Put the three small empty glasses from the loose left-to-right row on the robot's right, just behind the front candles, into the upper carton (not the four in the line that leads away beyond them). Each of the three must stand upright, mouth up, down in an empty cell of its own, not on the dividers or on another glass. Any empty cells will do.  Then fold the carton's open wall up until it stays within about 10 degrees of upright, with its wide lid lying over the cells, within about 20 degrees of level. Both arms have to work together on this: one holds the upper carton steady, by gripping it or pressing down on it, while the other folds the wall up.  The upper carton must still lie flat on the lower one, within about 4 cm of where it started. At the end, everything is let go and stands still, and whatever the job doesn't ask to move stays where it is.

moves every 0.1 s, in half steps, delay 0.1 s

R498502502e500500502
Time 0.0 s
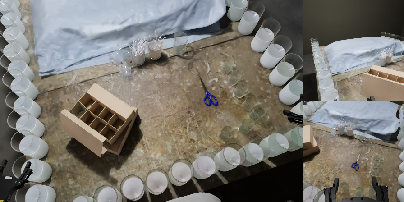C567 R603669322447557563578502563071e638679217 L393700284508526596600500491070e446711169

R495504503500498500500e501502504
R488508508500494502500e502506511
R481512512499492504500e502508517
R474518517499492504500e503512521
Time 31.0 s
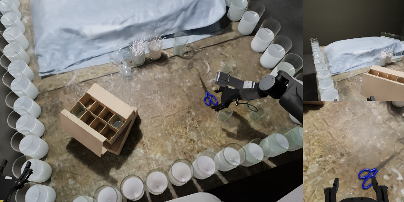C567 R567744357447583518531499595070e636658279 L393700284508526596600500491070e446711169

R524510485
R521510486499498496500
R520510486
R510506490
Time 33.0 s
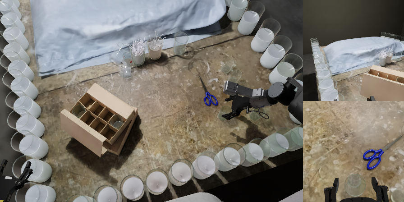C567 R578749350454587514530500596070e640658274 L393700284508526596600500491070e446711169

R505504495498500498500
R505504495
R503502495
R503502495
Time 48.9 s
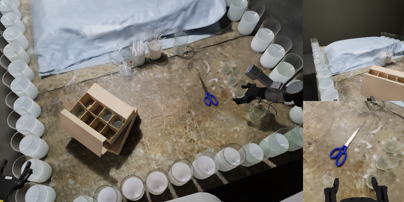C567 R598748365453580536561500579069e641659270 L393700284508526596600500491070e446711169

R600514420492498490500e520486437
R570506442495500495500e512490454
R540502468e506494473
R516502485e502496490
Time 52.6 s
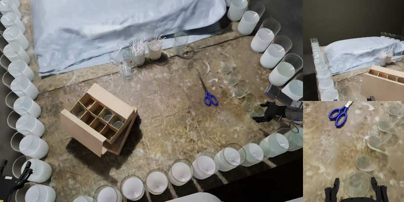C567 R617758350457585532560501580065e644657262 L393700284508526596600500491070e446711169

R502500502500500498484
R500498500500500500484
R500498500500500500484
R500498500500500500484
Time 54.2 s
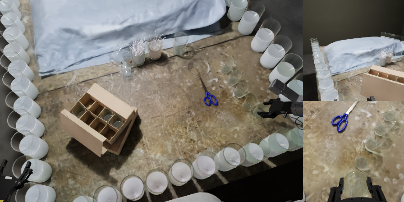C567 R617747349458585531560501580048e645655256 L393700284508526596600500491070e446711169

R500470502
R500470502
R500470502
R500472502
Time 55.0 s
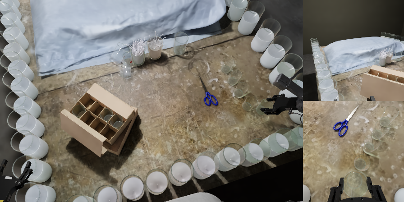C567 R617738350458585532560500580048e646655253 L393700284508526596600500491070e446711169

R495500505e499500504
R481498522503500503490e497504516
R457494546507502506490e495508532
R432492565508502508490e489510549
R408488582508502510490e483512566
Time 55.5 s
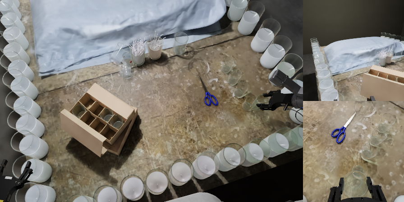C567 R611737356456583535561499579048e645656257 L393700284508526596600500491070e446711169

R387486592508502512490e476516581
R366482597510502512490e466516589
R347480597507502514490e456514597
R328474593507502514490e442512602
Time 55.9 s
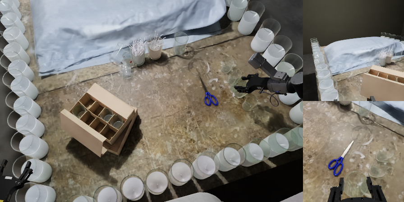C567 R588734375451576542564500577048e639659273 L393700284508526596600500491070e446711169

R313470585506502511490e430510603
R298470568502502511490e418508603
R288468551500500510490e405502598
R280468531498498508490e394498591
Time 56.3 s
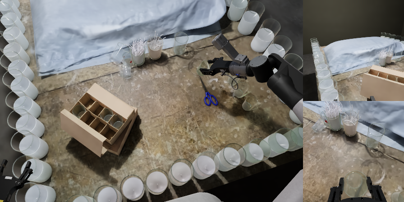C567 R551728392446571546567503574048e625660293 L393700284508526596600500491070e446711169

R277470508495498503490e383494583
R276474483494496501490e376490571
R282474460494494499490e370488557
R295478438493494494490e370484543
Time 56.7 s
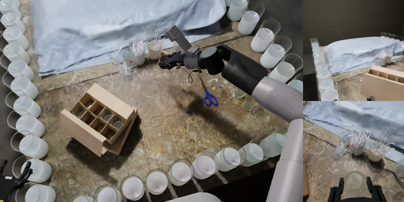C567 R513723394445571544568508573048e605660308 L393700284508526596600500491070e446711169

R307482420494492490490e368482530
R324484408494488489490e371482516
R343488397494488489490e380482506
R362490393497488487490e388482496
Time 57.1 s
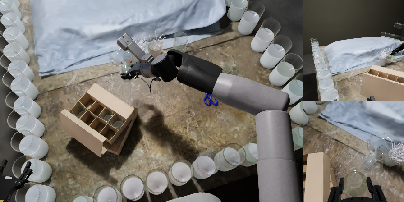C567 R471720377448577537565507576048e576656314 L393700284508526596600500491070e446711169

R382494394497488485490e398482488
R401496400499490485490e409484484
R423498411501490488490e426488482
R441498423500490490490e442490483
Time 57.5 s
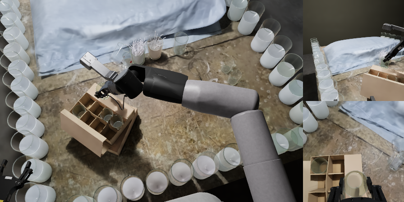C567 R449719356454583532560503580048e557653312 L393700284508526596600500491070e446711169

R461500446500494492490e458492487
R476500470e475496490
R492500490e491498496
hold
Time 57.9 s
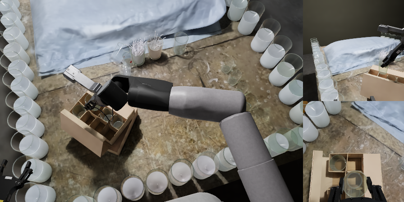C567 R442719346456585530557500582048e549652310 L393700284508526596600500491070e446711169

hold
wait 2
R502512500
R502524500
R504526499
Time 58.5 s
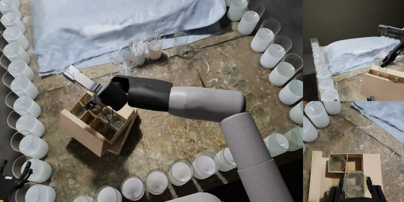C567 R442720347456585531558500582048e549652310 L393700284508526596600500491070e446711169

R502528498
R502526498
R502528498
R500526498
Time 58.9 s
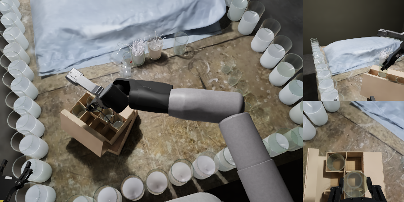C567 R442724347456585531558500582048e549654310 L393700284508526596600500491070e446711169

R500524498
R498520498
R498516498e500522500
R500516498e502522500
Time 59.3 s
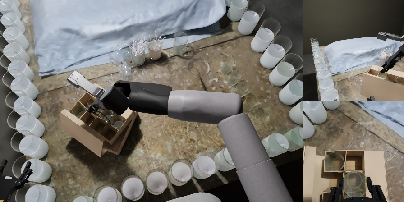C567 R442728347457585531557500582048e549656310 L393700284508526596600500491070e446711169

R499516496
R500514500
R500512500
R500512498
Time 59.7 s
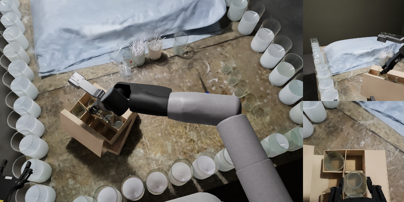C567 R442731347457585531558500582048e549659310 L393700284508526596600500491070e446711169

R500512498
R500512498
R500510498
R498508498
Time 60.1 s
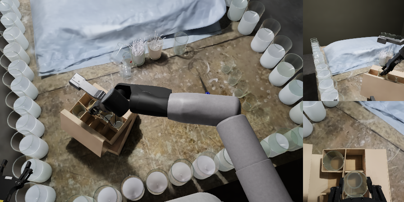C567 R442732347457585530558500582048e549660310 L393700284508526596600500491070e446711169

R498508500e500516500
R498510498e500518498
R499510496
R500508498
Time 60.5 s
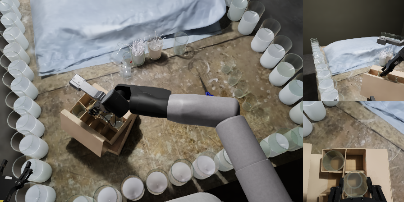C567 R442734347457585530557500582048e548662310 L393700284508526596600500491070e446711169

R500506500
R500508500
R500508500
R500510498
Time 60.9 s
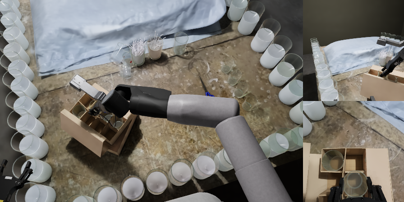C567 R442735347457585530558500582048e548662310 L393700284508526596600500491070e446711169

R500508498
R500506498
R498504498
hold
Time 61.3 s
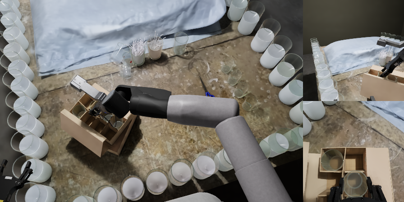C567 R442735347457585530558500582048e548663309 L393700284508526596600500491070e446711169

hold
hold
hold
R500500500500500500524
R500498500500500500524
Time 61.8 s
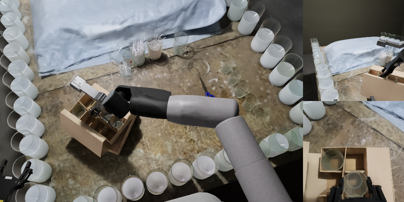C567 R442736346457585530557500582050e548663309 L393700284508526596600500491070e446711169

R500496500500500500517
R500492500
R500482500
R500472500
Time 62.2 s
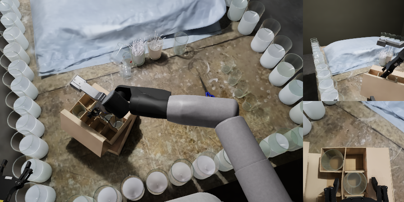C567 R442735346457585530557500582070e548663309 L393700284508526596600500491070e446711169

R500470502
R500482502
R500492500
hold
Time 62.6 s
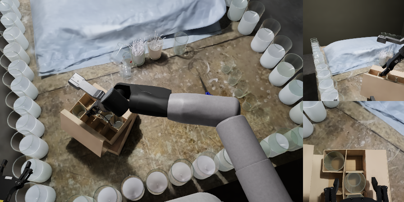C567 R442731346457585530557500582070e549661310 L393700284508526596600500491070e446711169

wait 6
L505504505e498500502
L516514522496506499500e488500510
L535528545492516498500e471500518
L550538562488522497500e459498528
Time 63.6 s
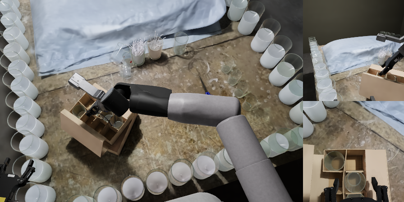C567 R442731346457585530557500582070e549661310 L395702287511527596599500489070e444711170

L564552572484524498500e452496532
L575564576481528502500e447492537
L580574571476530505500e441488542
L581582559472530508500e439482544
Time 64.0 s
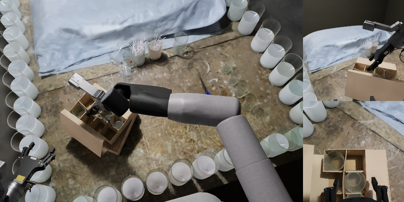C567 R442731346457585530557500582070e549661310 L409714301527539588596497471070e435710177

L576588546471530512500e439478544
L563594528470528516500e442472540
L548594513467524519500e447470537
L533590499469520520500e453468535
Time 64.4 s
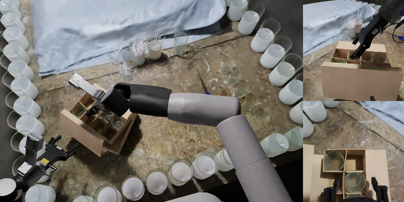C567 R442731346457585530557500582070e549661310 L423732309538560570589498453070e423705185

L521580490473518519500e461470528
L508570483476514517500e469472522
L500550484483510513500e476478515
L496528489490504508500e486486509
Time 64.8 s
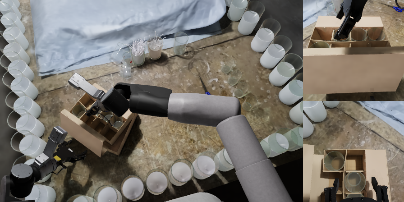C567 R442731346457585530557500582070e549661310 L426748306537576553583499444070e416700190

L497512495495502503500e495494505
hold
hold
hold
